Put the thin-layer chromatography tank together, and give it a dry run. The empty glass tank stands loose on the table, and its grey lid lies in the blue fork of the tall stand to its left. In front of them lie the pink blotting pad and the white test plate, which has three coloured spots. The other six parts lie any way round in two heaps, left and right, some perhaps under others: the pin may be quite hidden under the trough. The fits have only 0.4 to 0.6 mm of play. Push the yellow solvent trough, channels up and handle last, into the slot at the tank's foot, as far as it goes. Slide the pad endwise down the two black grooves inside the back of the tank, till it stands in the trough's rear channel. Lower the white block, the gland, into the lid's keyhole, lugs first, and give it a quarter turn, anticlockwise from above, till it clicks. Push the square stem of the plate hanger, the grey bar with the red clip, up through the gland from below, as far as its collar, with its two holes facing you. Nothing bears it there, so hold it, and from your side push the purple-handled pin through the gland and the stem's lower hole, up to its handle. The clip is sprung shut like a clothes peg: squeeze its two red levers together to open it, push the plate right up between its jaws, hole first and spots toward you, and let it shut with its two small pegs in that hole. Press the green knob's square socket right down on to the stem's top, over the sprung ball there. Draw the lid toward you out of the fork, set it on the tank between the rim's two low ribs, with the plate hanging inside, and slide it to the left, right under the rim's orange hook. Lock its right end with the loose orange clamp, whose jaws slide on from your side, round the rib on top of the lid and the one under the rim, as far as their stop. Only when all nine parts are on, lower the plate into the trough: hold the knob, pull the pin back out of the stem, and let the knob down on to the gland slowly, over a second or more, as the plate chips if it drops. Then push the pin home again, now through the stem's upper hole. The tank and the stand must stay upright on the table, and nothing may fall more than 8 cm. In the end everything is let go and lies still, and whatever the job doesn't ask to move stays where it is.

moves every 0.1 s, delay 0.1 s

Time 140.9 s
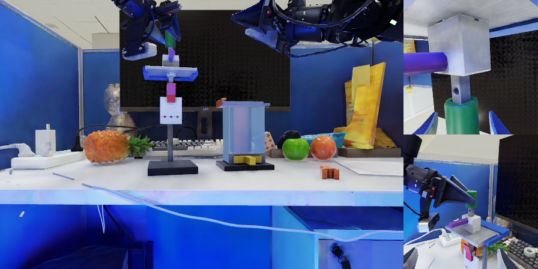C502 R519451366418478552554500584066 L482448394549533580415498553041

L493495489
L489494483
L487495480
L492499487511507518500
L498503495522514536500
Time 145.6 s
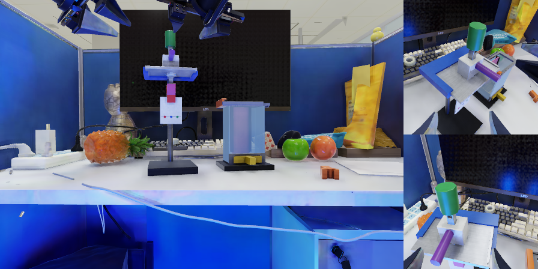C502 R491451377461520590592505539056 L459452369562529573578482440041

R493511504494508496500 L485503482506507504500
R496510504495507497500 L488503485505506504500
R495508504496506497500 L488504486504505504500
R494509503496506497500 L487503486504505503500
R496509503496505497500 L490503487503505503500
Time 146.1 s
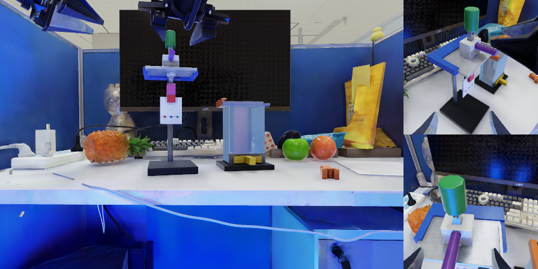C502 R486455380474530592596502527056 L450454361567527569573494432041

R498507502497504498500 L493503490502504502500
R499505502498504499500 L495503491501503502500
R498505502498503499500 L495503492
R498505501498503498500 L494502492501502501500
R498505501498503498500 L495502493501503501500
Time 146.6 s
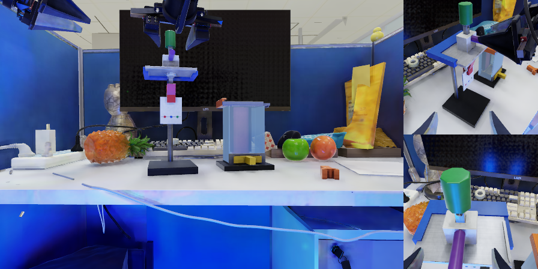C502 R484456381479533592597501522056 L447455358569526567570498429041

R498505501498503498500 L495503493501503501500
R500503501 L497502495
R502502500 L499501496
R502501500 L501500497
R502501500 L501501498
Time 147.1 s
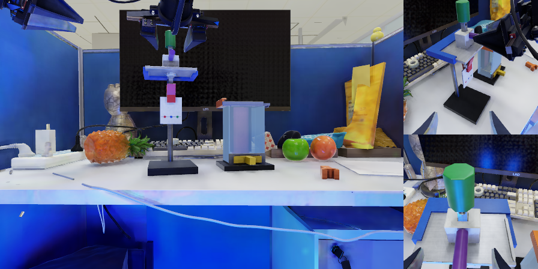C502 R483457381481535592598500520056 L445456357570526566568500427041

R502501500 L500501498
L500501498
hold
hold
hold
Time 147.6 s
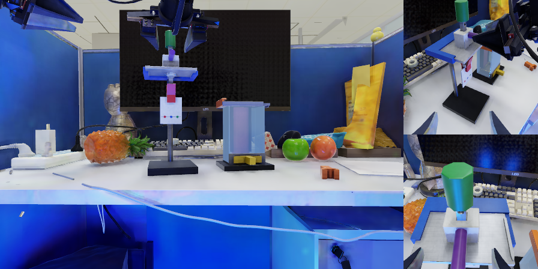C502 R483457381482535592598500520056 L445456356571526566568499427041

hold
R499504510
R497506517
R497507516
R496505513
R496502512
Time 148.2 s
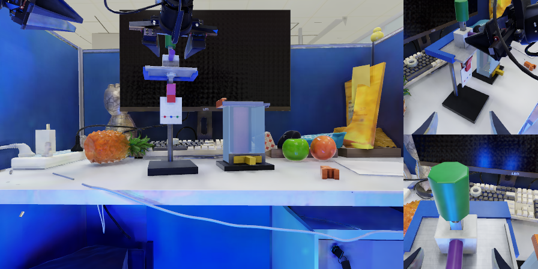C502 R483460387483535592598500518056 L445456356571526566568499427041

R495503510
R496503508
R497503507
R498502508
R497503508
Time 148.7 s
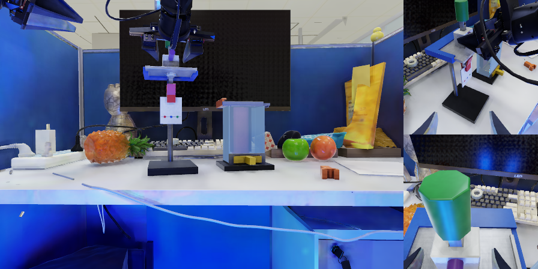C502 R482461390482535592598500519056 L445456356571526566568499427041

R497502505
R497502503
R497501503
R497500502
R498500501
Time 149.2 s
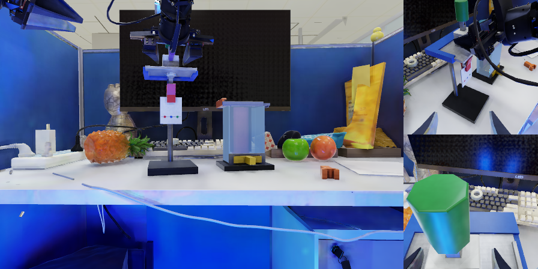C502 R481462392482535592598500519056 L445456356571526566568499427041

R498500501500499500472
R498500501500499500472
R498500501500499500484
R499500500500500500490
R499500500500500500490
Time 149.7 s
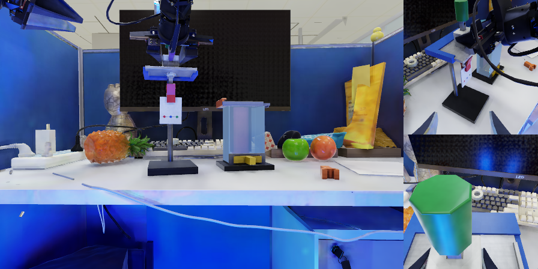C502 R481462392482535592598500519038 L445456356571526566568499427041

R499500500500500500490
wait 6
R501500496
R502500492
R503501488
R503501486
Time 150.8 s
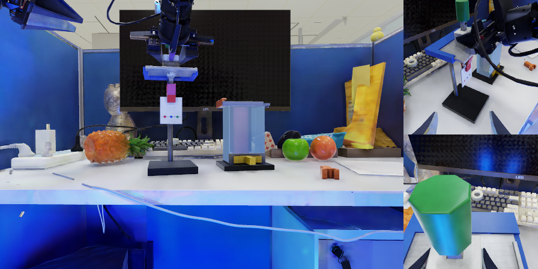C502 R481462391482534592598500519038 L445456356571526566568499427041

R503501486
R502501486
R503501486
R503501486
R502501486
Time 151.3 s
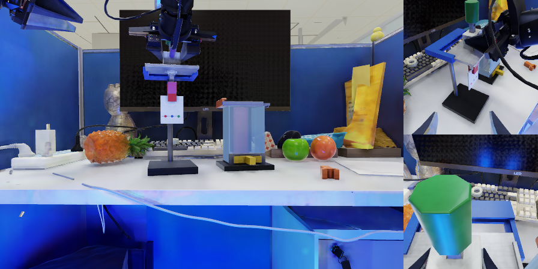C502 R482462386482534592598500519038 L445456356571526566568499427041

R502501486
R503501486
R503501486
R503500487
R503500487
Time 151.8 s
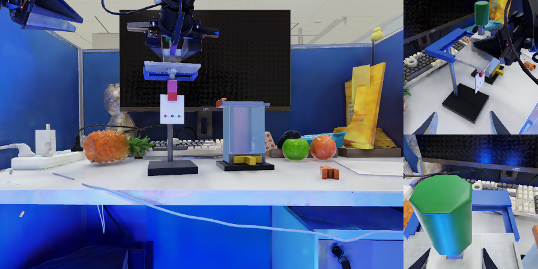C502 R483462381482534592598500519038 L445456356571526566568499427041

R507496491
R510490495
R512477499503501503490
R513473501504502504490
R514476501503502503490
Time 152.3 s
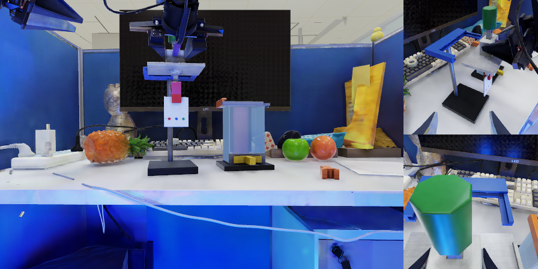C502 R487462378482538591598498520038 L445456356571526566568499427041

R514478500503501502490
R518472501503501503490
R523468502504501503490
R531463504503502502490
R537459506504502502490
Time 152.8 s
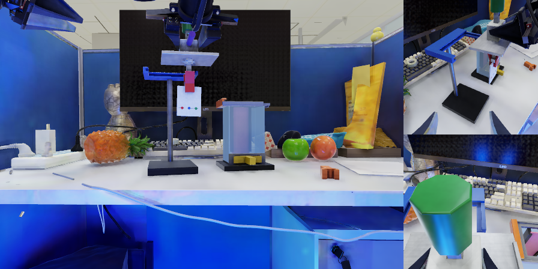C502 R495456379483539591598498519038 L445456356571526566568499427041

R538462510504502502490
R535467513504502502490
R532471513503501502490
R521477508503500502490
R520480512504500502490
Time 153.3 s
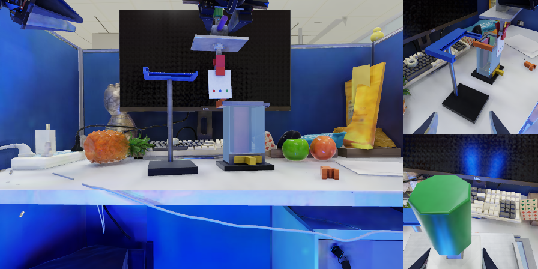C502 R512447386486539591599499516038 L445456356571526566568499427041

R523482519504501502490
R526484524504501502490
R521488518503501501490
R513491515503500501490
R509491514504500501490
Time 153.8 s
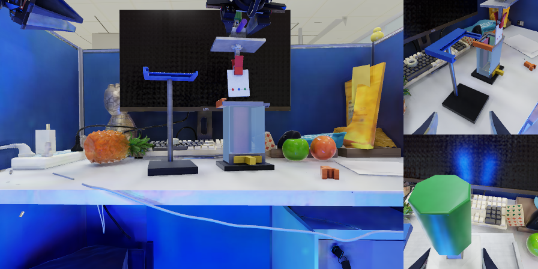C502 R521446394487539591599499514038 L445456356571526566568499427041

R509490514504500502490
R510488513505501502490
R507486511505500502490
R505486509505500502490
R504486507505500502490
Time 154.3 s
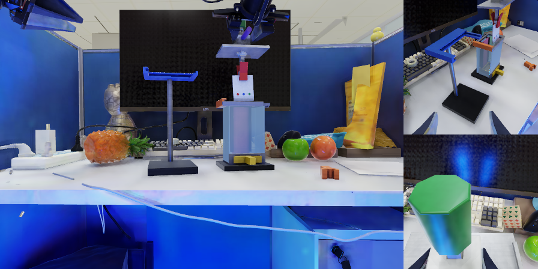C502 R525448400487540591599499515038 L445456356571526566568499427042

R504486507505500502490
R504485508505500502490
R504486508505500501490
R503486505505501501490
R502486503505501501490
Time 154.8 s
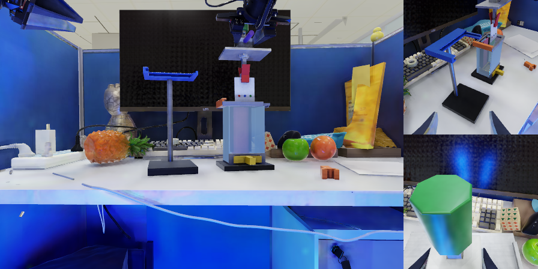C502 R527449403487540591599499514038 L445456356571526566568499427041

R501484501505500502490
R500484501505500502490
R500484501505500502490
R500484501505501502490
R500486501505501501490
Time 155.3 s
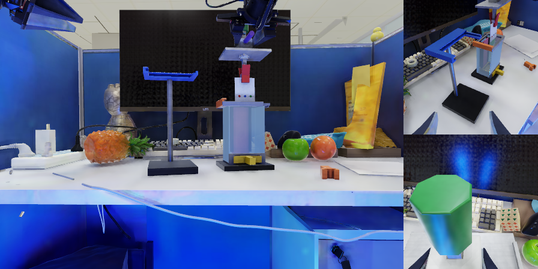C502 R526448403487539591599500515038 L445456356571526566568499427041

R501490500504501501490
R502494499
R501497499
hold
hold
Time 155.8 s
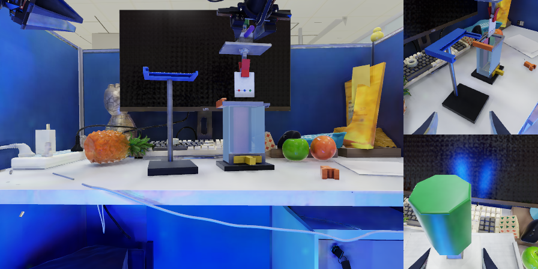C502 R527445403487535593599500514038 L445456356571526566568499427042

hold
hold
hold
hold
R500507500 L513505507501500499500
R501513500 L525511513502500498500
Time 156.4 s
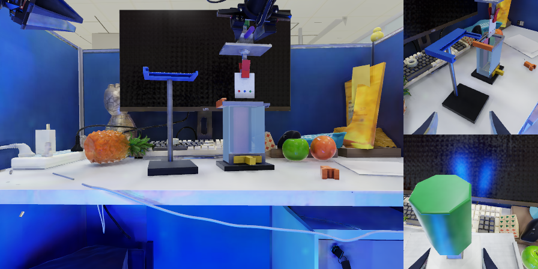C502 R527445403487535593599500513038 L446456356571526565568499427042

R501517500 L530514518503499497500
R500510500 L518507515503497498500
R500510500 L518505515503497498500
R501515500 L524508518503498498500
R501522501 L530513519503499497500
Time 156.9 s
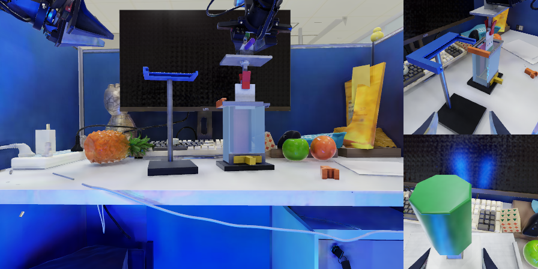C502 R527453403487536593599500513038 L458462362572522566567499426042

R500515502 L519507514503498497500
R500513502 L518505515504497497500
R500517502 L524507518504498497500
R501525501 L530512519504498497500
R500516502 L519506514503498498500
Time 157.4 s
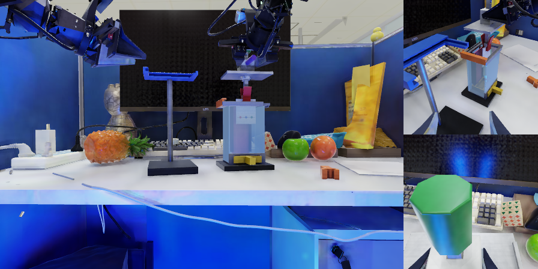C502 R528463403488536593599500513038 L471469369573518566567499426042

R499512503 L519502515504498497500
R498515503 L524504518505498496500
R499522502 L529508518504498496500
R499519502 L519503514504498497500
R499513503 L515499512504498497500
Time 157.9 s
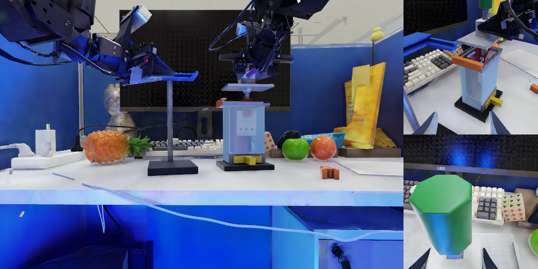C502 R528470403488535593599500513038 L483475375574513566567498426042

R499509503 L514500512504498497500
R498509502 L514502511503498498500
R498510502 L512501510503498498500
R498509502 L509499508503498498500
R499508502 L507499507502498498500
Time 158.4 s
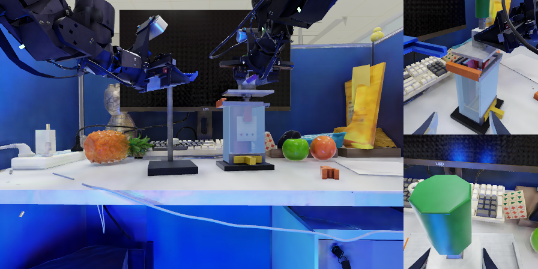C502 R528473403488534593599500513038 L490477379574510567567499426042

R499508501 L506498507
R499507501 L505498507
R498507502 L505499506
R498507502 L506499506502499499500
R498507501 L504498505502499499500
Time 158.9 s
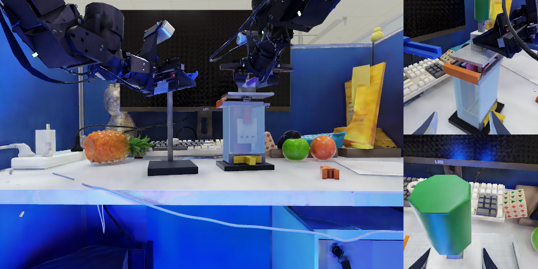C502 R528475403488534593599500513038 L493479381574509567567499426042

R498505501 L501497504
R499505501 L499496503502498499500
R499504501 L499496503
R498504501 L500497502
R499504501
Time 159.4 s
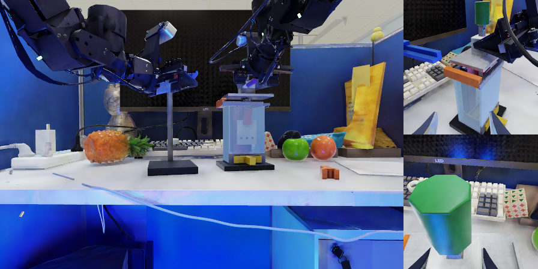C502 R528475404487535593599500513038 L494478382573507568568500427042

R499502500
hold
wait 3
R500503501
R501506502
R501506501
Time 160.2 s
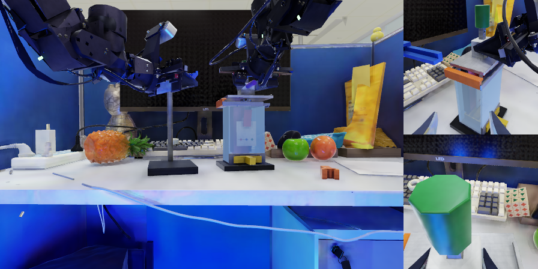C502 R528476404487535593599500514038 L494478382573507568568500427042

R501504500
hold
R500502501
R501505500
R500507500
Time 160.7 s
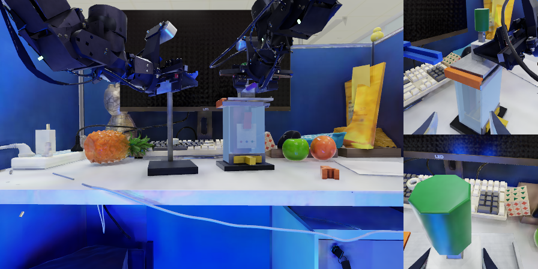C502 R528478404487535593599500514038 L494478382573507568568500427042

R501508500
R500505500
R500503500
R500502500
R500502500
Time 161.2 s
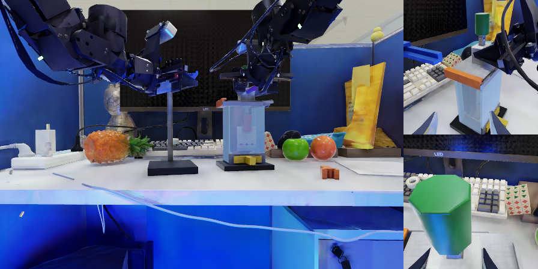C502 R528479404487534593599500514038 L494478382573507568568500427042

R500502500
R500502500
R500502500
R500502500
R500502500
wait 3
R498501500
R496501500
R495501499
R494501499
R492501499
R491501499
R491501499
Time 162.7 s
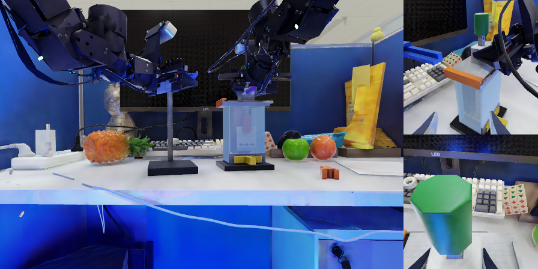C502 R528479404490534593599499511038 L494478382573507568568500427042

R492501498
R492501498499497501490
R492501498499497501490
R492501498499497501490
R492501498499497501490
R493501498
R495501499
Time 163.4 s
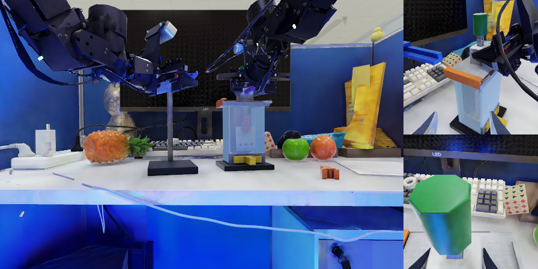C502 R526479404488535593599499513038 L494478382573507568568500427042

hold
hold
hold
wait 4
R501501500500500500517
R501501500500500500517
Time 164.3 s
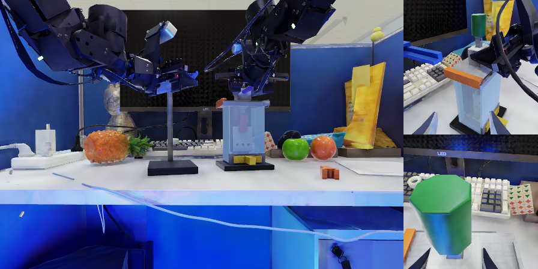C502 R526479404487535593599500514042 L494478382573507568568500427042

R501500500500501500512
R503500500
R504501500
R503500500
hold
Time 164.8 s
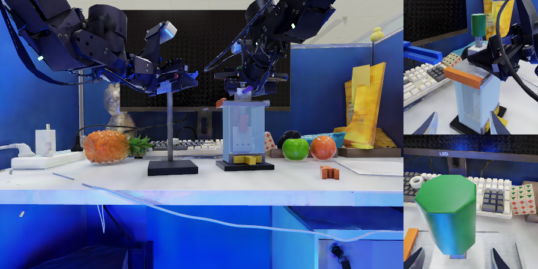C502 R525479404487535593599500514054 L494478382573507568568500427042

hold
hold
R502497489
R503494479
R503488470
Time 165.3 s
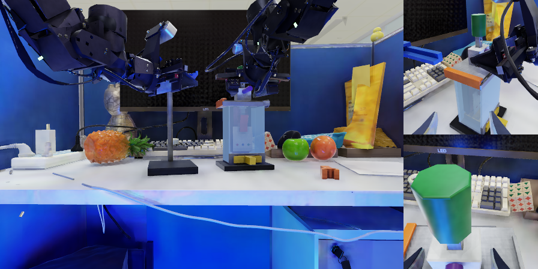C502 R527479400488536593599500513054 L494478382573507568568500427042

R503486465
R503490475
R505505480492502501493
R507521479484504501493
R510527478479505501491
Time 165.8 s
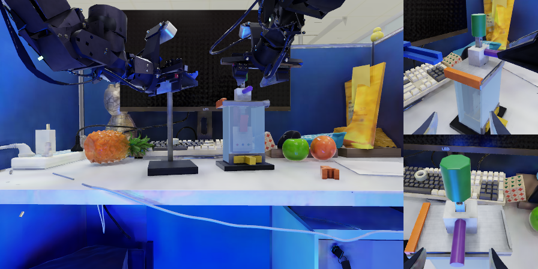C502 R529478388489542590599502511048 L494478382573507568568500427042

R511524482478505501495
R513521485478505502494
R515522485478504502500
R517526486477504502494
R517526486477504502500
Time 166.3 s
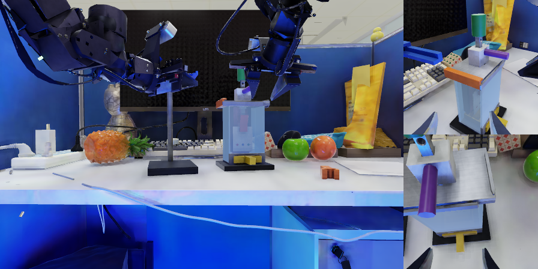C502 R534485382494566575600505503039 L494478382573507568568500427042

R518526487477504502500
R519526487477504501500
R520526487476504501500
R521525486476504502500
R522525486477504502500
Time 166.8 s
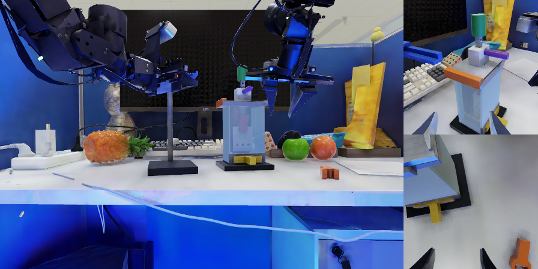C502 R545496379498589546599506492036 L494478382573507568568500427042

R523524486477504502500
R522523486477504502500
R523523486476504502500
R513515488484502502500
R512514487485501502500
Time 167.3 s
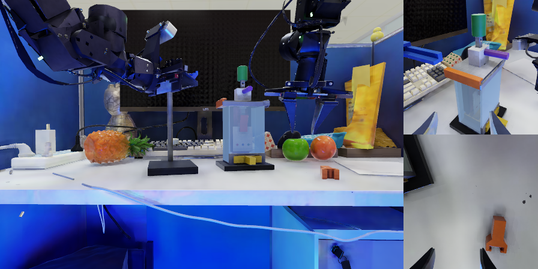C502 R555504377499598519598504482036 L494478382573507568568500427042

R511511490486501502500
R513514489484502502500
R509510489488501501500
R506507490490500501500
R505506492491500501500
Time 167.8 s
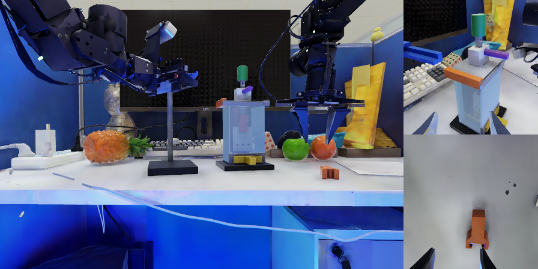C502 R561509376499600503598502478036 L494478382573507568568500427042

R505508491491501501500
R506507490491501501500
R506505491491501502500
R505505491491501502500
R505506491491500501500
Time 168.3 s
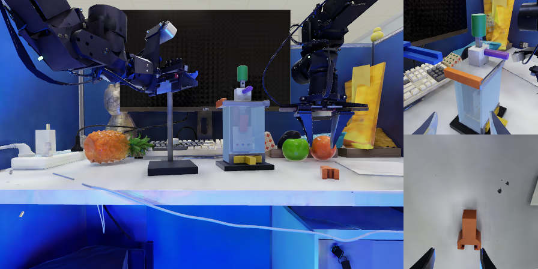C502 R564511375498600493597500476036 L494478382573507568568500427042

R502504491493500501500
R500502492495499501500
R499500493497499501500
R500501494497500501500
R500501494497500501500
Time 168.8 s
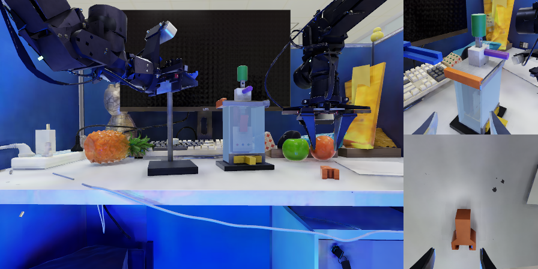C502 R565513374498599490597499476036 L494478382573507568568500427042

R499500494
R499500495
R499500497
R500500498
hold
